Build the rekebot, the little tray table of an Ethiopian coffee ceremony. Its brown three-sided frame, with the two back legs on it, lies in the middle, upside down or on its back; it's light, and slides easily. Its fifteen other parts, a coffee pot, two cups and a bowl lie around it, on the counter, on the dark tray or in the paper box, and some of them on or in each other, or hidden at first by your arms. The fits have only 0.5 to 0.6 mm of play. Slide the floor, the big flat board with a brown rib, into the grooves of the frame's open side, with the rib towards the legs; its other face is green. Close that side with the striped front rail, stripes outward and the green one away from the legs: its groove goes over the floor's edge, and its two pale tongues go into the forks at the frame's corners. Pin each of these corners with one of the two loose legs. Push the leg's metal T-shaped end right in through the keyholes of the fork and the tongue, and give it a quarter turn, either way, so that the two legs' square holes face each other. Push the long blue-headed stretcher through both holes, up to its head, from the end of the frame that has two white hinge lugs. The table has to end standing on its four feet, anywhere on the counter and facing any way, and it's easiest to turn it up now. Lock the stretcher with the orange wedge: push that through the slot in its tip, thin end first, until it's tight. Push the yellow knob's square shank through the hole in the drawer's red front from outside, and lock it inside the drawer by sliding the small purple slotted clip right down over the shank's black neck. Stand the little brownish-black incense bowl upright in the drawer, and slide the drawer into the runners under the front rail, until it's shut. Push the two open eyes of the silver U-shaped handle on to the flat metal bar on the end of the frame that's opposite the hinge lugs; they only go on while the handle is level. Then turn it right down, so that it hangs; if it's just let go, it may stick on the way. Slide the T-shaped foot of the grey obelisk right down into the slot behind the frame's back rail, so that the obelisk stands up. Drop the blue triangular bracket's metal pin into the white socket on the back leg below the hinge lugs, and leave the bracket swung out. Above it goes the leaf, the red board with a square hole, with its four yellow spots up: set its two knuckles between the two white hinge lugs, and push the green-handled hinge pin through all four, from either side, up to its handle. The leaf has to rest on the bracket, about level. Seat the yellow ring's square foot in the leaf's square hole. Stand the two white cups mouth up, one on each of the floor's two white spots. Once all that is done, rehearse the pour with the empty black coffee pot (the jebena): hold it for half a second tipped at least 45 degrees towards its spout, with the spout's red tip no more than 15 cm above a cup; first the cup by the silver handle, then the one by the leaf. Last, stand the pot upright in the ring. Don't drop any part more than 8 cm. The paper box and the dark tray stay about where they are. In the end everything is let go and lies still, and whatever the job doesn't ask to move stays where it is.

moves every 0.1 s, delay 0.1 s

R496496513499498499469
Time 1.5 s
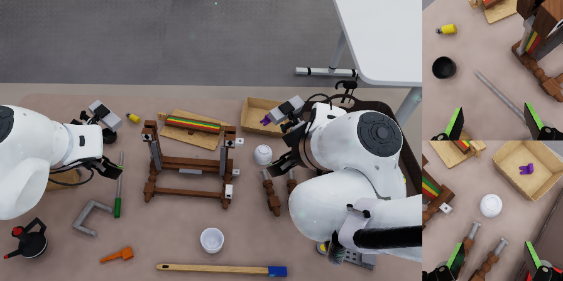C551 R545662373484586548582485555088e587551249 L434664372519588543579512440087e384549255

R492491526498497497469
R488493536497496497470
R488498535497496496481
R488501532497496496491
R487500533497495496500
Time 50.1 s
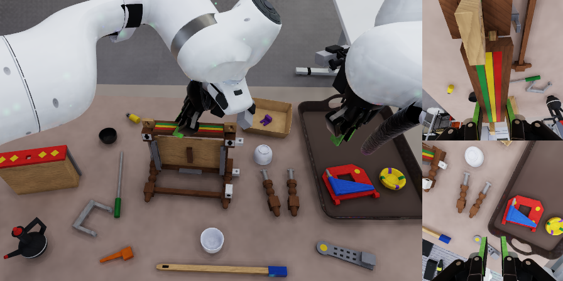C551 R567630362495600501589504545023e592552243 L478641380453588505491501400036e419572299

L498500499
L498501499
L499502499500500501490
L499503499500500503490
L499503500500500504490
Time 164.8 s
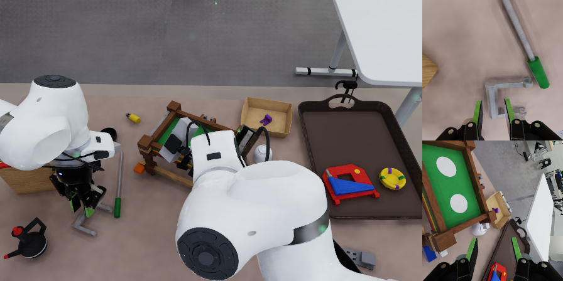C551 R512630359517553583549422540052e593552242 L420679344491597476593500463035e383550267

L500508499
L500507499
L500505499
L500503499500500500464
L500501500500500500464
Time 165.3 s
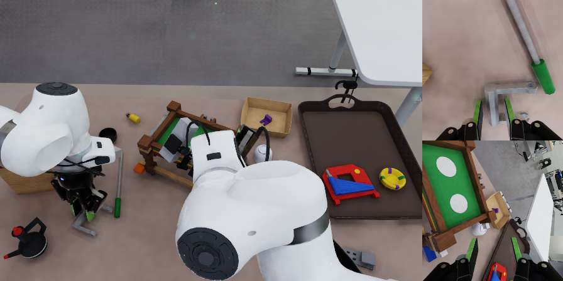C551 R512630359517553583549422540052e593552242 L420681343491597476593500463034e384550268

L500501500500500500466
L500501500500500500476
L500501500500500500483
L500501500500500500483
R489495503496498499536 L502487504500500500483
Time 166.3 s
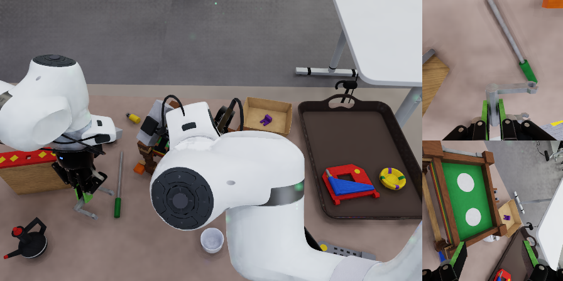C551 R499629363511567574545431556085e586551250 L423669350491597477593500462016e383550268

R470506508489494501500 L509476524499501500490
R470509508489495501500 L510478526
R471508510489495501500 L510481528
R470507510489494501500 L511484530499501501490
R471507510489494501500 L511486530499502500490
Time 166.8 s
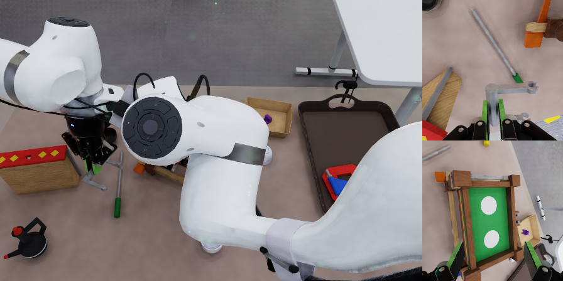C551 R484634368503580559540444573088e576553260 L429659363490597477592500461016e391552275

R477509510492495501500 L512488531
R483512509495497501500 L511489531
R488512509496498501500 L511490532500501501490
R493506506 L512492532
R498500503 L512493532499501500490
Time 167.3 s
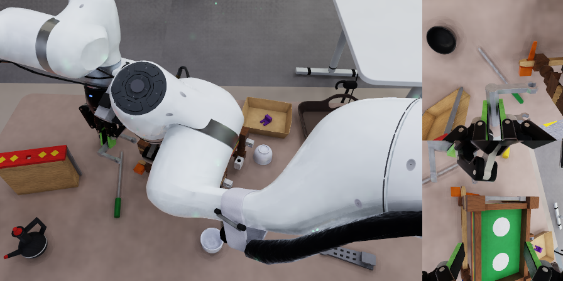C551 R474639373498587549536455581088e568556268 L435654380489597478591500459016e402557285

R501498499 L511494532
R501498499 L506495519
L507495514499501500490
L508495514
L509496518
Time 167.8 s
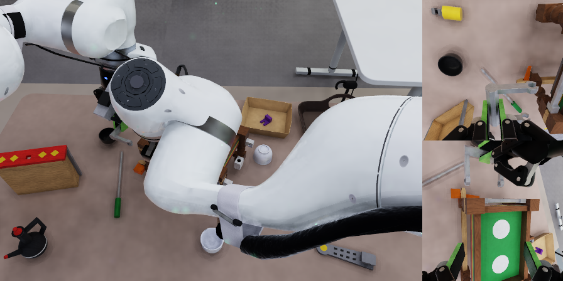C551 R474639373498587549536455582088e567557269 L441653392489597477590500457016e410564295

L508498514499501501490
L505496509
L505495505
L506497502
L507499500
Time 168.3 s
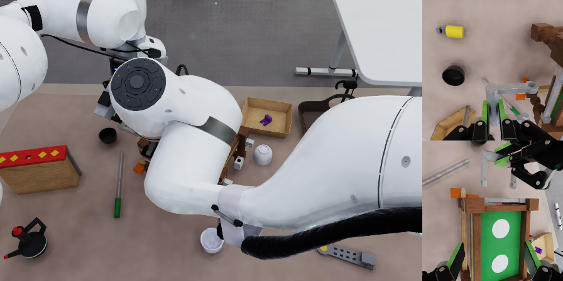C551 R474639373498587549536455582088e568556269 L445653397488597477590500456016e414570300

L507498500
L506497501
L507497501
L505497501
L502498500
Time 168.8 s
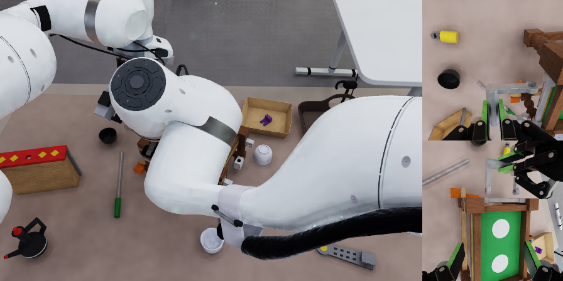C551 R474639373498587549536455582088e568556269 L449653398488597477590500456016e415571302

L499497499
L498498499
L499498499
L499497499
L499498499
hold
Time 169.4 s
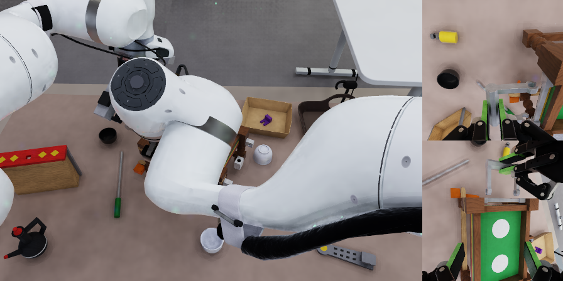C551 R474639373498587549536455582088e568556269 L449652398488597477590500456016e415572302

hold
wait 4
L501500501500504500490
L502500502500507500490
L504500502500505500490
L504500500
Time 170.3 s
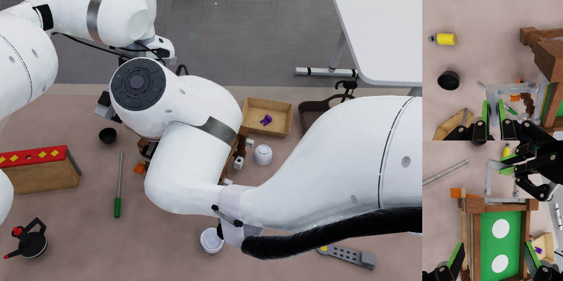C551 R474639373498587549536455582088e568556269 L449652398488597477587500451016e415572302

L503500500
L501500501
L501500502
L501500502
L501500501500498500490
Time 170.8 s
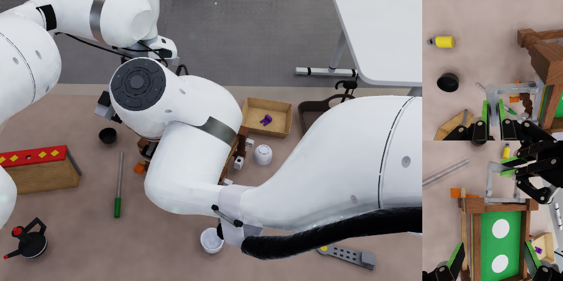C551 R474639373498587549536455582088e568556269 L450652398487597477587500450016e416572302

L501499499500496500490
L501500498500496500490
L501500497500496500490
L503500497
L504500498
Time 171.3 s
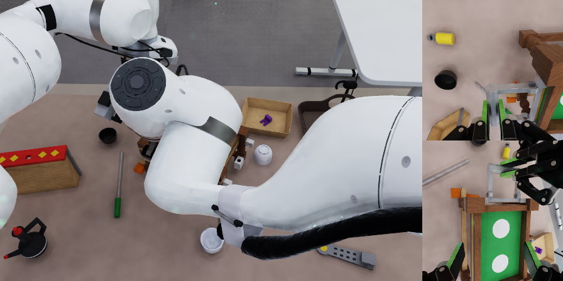C551 R474639373498587549536455582088e568556269 L451652397488596476590500456016e416572302

L505500498
L505500498
L505500498
L505500498
L503500498
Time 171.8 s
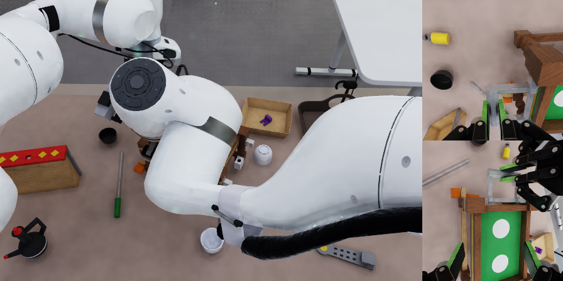C551 R474639373498587549536455582088e568556269 L453652396488596476590500456016e416572302

hold
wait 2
L501503500498500495490
L500505500496500492490
L499506500495500489490
L500505500495501490490
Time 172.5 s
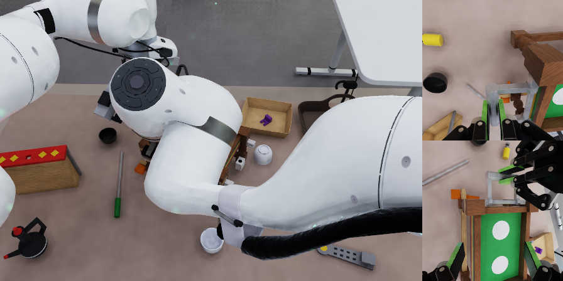C551 R474639373498587549536455582088e568556269 L453653396496596473590491456016e415572303

L502505499495501490490
L501505500495500490490
L501505500495500490490
L501505500495500490490
L502504500495501490490
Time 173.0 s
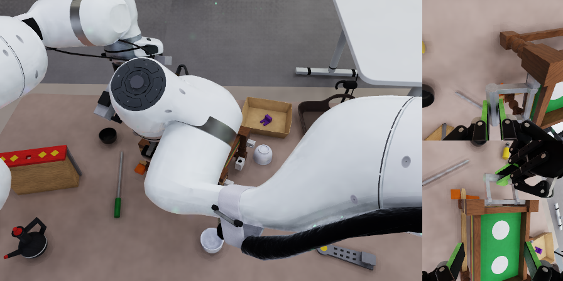C551 R474639373498587549536455582088e568556269 L454656395513592464586471458016e411574306

L502504500495501490490
L502506500494500487490
L503507499492500484490
L504508499491500482490
L505507499492501483490
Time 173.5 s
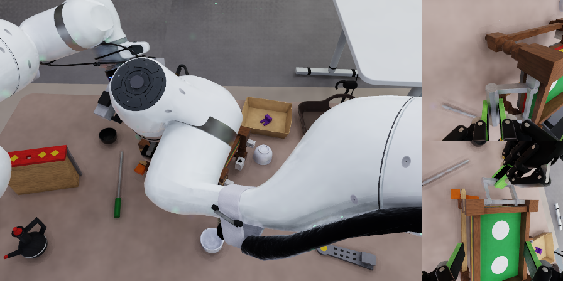C551 R474639373498587549536455582088e568556269 L455659395534582453576447463016e407577312

L505506499493501483490
L506506498492500483490
L506506498491500482490
L506505498492501483490
L507505498492501483490
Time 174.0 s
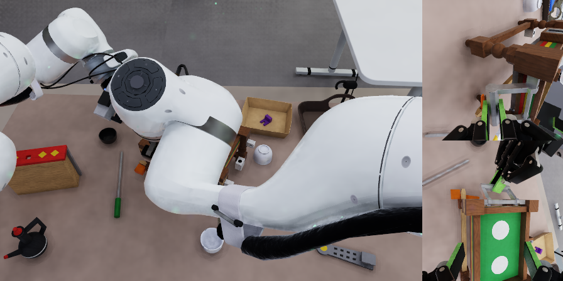C551 R474639373498587549536455582088e568556269 L458662393557559442555421474016e401585321

L507504498492500483490
L507504498492500482490
L507503498492500483490
L504501499496501491490
L504501500496501491490
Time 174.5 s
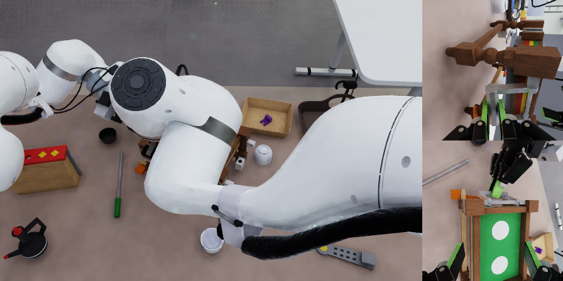C551 R474639373498587549536455582088e568556269 L462664391570530436529405487016e396597328

L505501499496500489490
L504503498494500488490
L503502499495500488490
L504500499495500488490
L504500499495500489490
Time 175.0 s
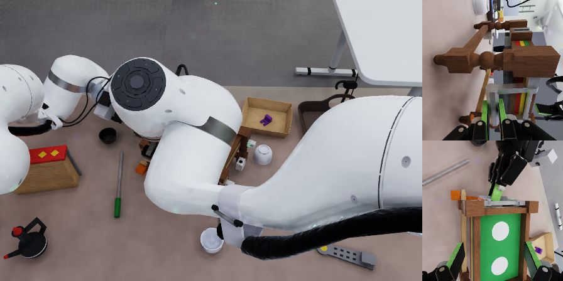C551 R474639373498587549536455582088e568556269 L465664390574508434508400497016e394605332

L501501500498500495490
L498500502
hold
hold
hold
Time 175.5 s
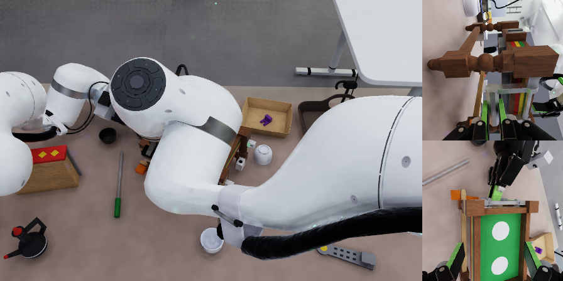C551 R474639373498587549536455582088e568556269 L465664390575504434504400499016e393609333

hold
L499500500500500500516
L499500500500500500516
L499500500500500500516
L500500500500500500509
hold
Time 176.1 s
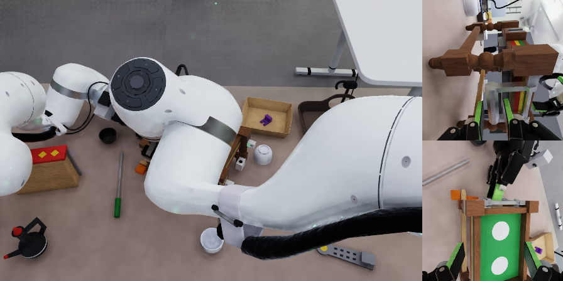C551 R474639373498587549536455582088e568556268 L465664390575504434503400499032e392609333

hold
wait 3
R512495494498500498460 L493500507
R523489488495500495460 L485499513
R532490482493501494461 L479488511501500502500
R532496482493501494471 L480479505502501505500
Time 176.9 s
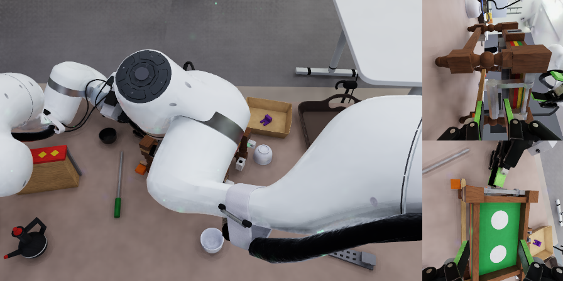C551 R481636370502589545535457583070e571555266 L461664393575504434504400498032e391610334

R531504483493500494481 L483473500503501508500
R530504484493501495491 L485472496504500509500
R531504483493501495500 L485473492504499509500
R531506483493500494500 L486471490505499510500
R518504490496500497500 L493482493503500506500
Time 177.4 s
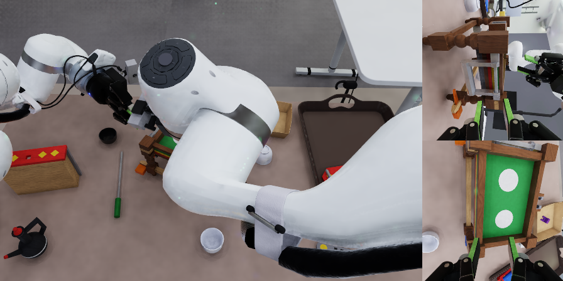C551 R497638361513593534532464588046e578553260 L452649393573519435518402491032e389597329

R517504490496501497500 L492484494502500506500
R524508486494501495500 L489482493502499508500
R532510483493501494500 L485468491505499511500
R518504491496500497500 L491477493504500507500
R518506490496500497500 L493488494503500506500
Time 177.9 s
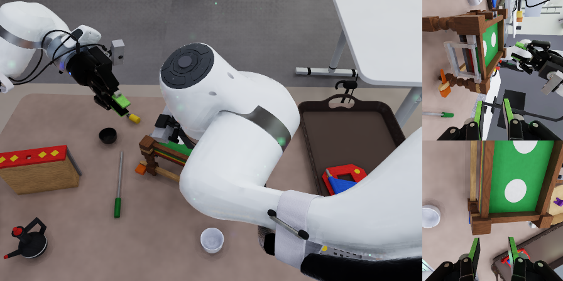C551 R509641354521595525531470590046e582552256 L446636390570534438532407484032e389582321

R523510487494500495500 L489489494503499508500
R531512483493501494500 L483472491506498511500
R517505490496501498500 L489477492504499507500
R517506490496500497500 L493500493502499506500
R524510487495500496500 L491514495502499507500
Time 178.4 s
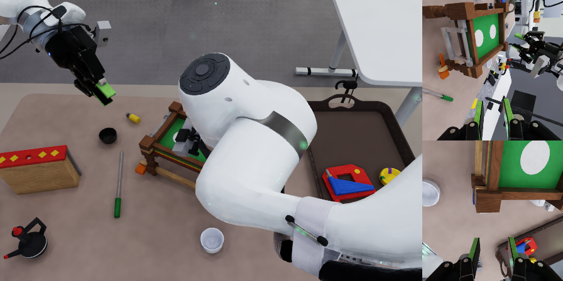C551 R520645348528595516530475592046e585552254 L441627387566547442544413479032e389572312

R531514484493501494500 L487505493505499509500
R517507491496500498500 L491497493503499506500
R516507491496500497500 L498502497
R522511487495501496500 L501506500
R531515483494501494500
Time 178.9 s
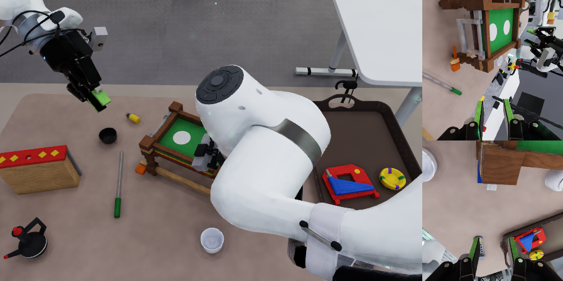C551 R532651342535593507529482594046e587551252 L437629385562555445552418477032e390569308

R517507491496500497500 L499498500
R517507491496500497500
R522511488495501496500
R530516484494501495500
R517509491497500497500
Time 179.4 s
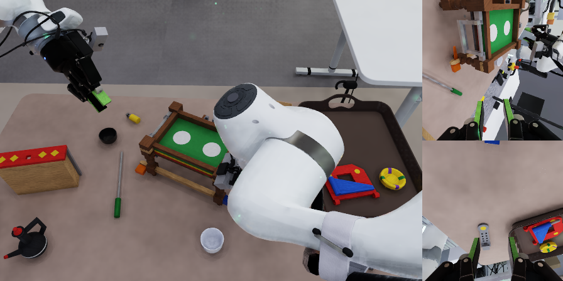C551 R546658334543590497529489595046e589551250 L437629386562555445552418477032e390569308

R516507492497500497500
R522512489495500496500
R530517485493501495500
R517510493497501497500
R514508493497500497500
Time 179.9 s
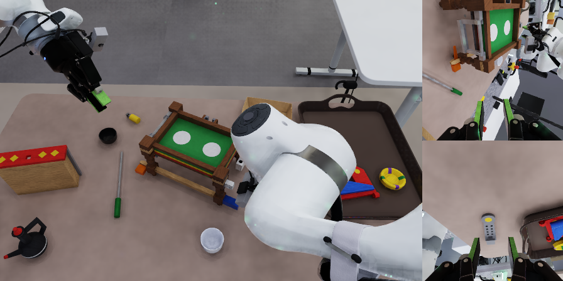C551 R556664328549587490530494595046e590551250 L437629386562555445552418477032e390569308

R517511491496500497500
R521514490496500497500
R515511495498500498500
R507505497
R505505498499500499500
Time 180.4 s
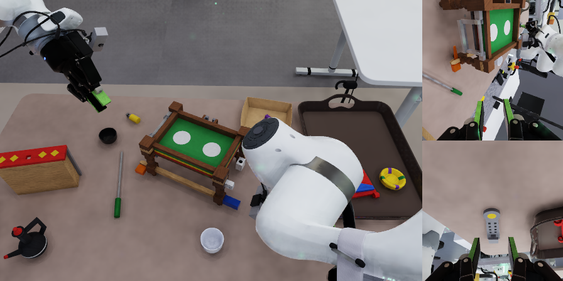C551 R564669324553584485530498595046e591551250 L437629386562555445552418477032e390569308

R506505498
R508507497499500499500
R506506499
R505505499499500500500
R504505499
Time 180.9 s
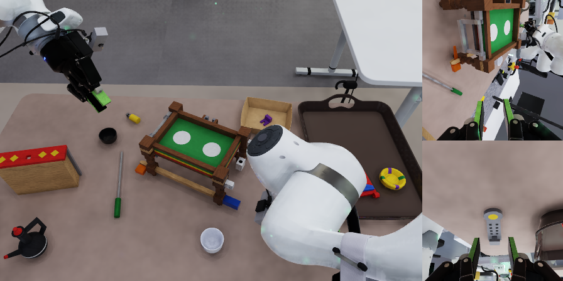C551 R567672322554583484530499595046e591551250 L437629386562555445552418477032e390569308

R505505499499500499500
R504504499
R502503500
hold
hold
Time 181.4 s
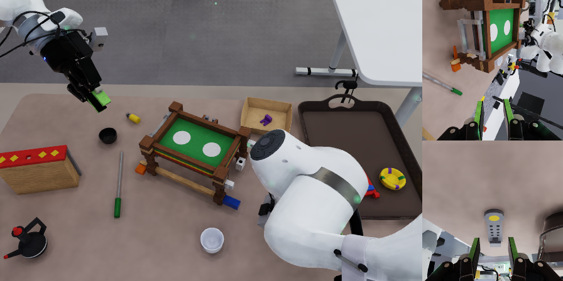C551 R569674321555582483530499595046e590551250 L437629385562555445552418477032e390569308

hold
R504506500
R508511499
R509513498
R506509499
R503506499
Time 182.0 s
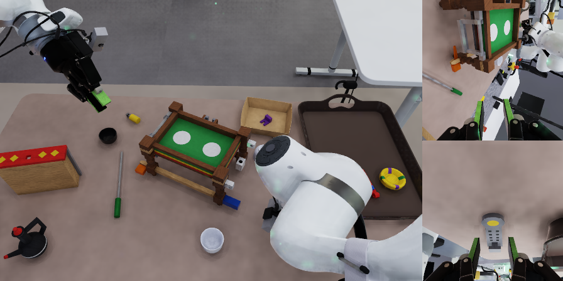C551 R572678321555582483530500595046e590551251 L437629385562555445552418477032e390569308

R504506499
R504507499
R504507500
R504506500
R503505500
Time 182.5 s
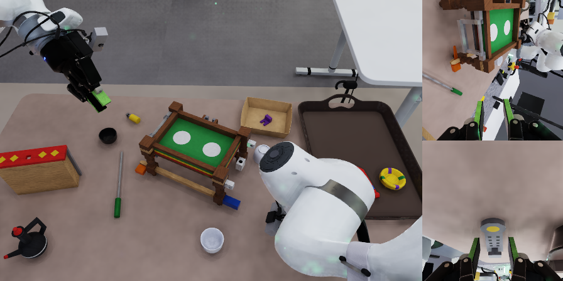C551 R574681320555582483530500595046e590551251 L437629385562555445552418477032e390569308

R501502500500500500460
R500501500500500500460
R500500500500500500460
R500500500500500500467
R500500500500500500474
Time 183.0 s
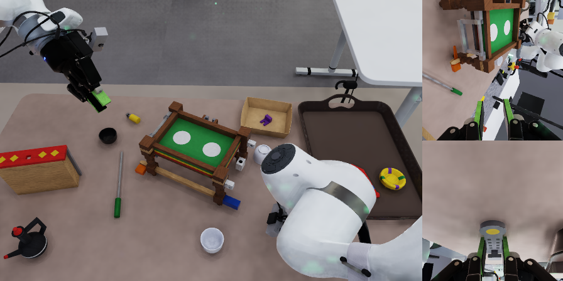C551 R574682320555582483530500595027e590551252 L437629385562555445552418477032e390569308

R500500500500500500474
R495487505503503500474 L509492503498495503540
R489474510507505499490 L518484505496490506540
R483467515511506500490 L526483507496487507540
R481473515513507500490 L526491506495487507540
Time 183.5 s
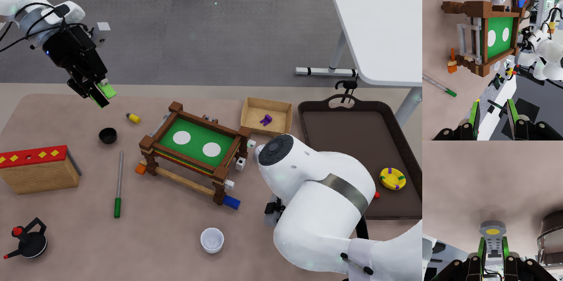C551 R570673325554583488536490593027e591551250 L443624387564558450560422486053e391567306

R487484511509506500490 L518498505496490505534
R486484513509506500490 L519497505496489505525
R482481517512508500490 L523493507495486506516
R485485513509505500490 L519494504496490504507
R487486512509506500490 L519496505495490504500
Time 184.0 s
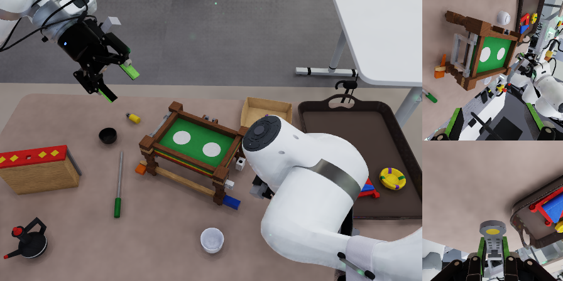C551 R563665332553585498546474585027e591551247 L453622389567561458569428504087e393564301

R484484517513509501490 L521496508494485505500
R485485514510505501490 L519496506497489503500
R486487512508506501490 L521496503496490503500
R484485517512509502490 L520498507493486503500
R485486515509505501490 L519498506496490502500
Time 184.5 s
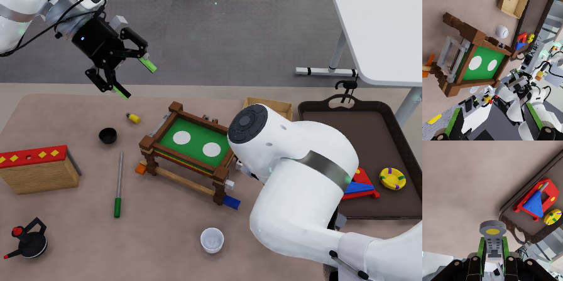C551 R555658339551586508558459571027e590551247 L462620392570563467571435526087e396562298

R486488512509505501490 L521503501497492502500
R484486517512509502490 L521507501495490502500
R485486514509505502490 L519507500497493501500
R486488513508505502490 L509502499
R483485517513508503490 L497498502
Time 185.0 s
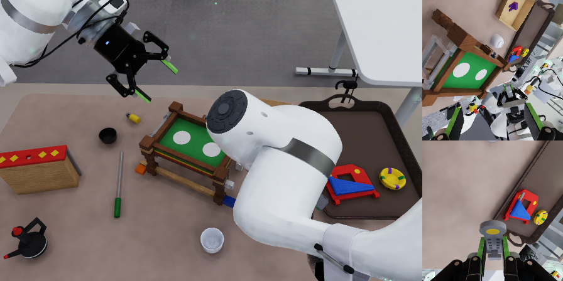C551 R547650348550585518567449554027e587551249 L473622393572564473569439539087e398561295

R485487514509506502490 L498498501
R486489512508506502490
R484486518512509504490
R485487514510505503490
R485490512509505503490
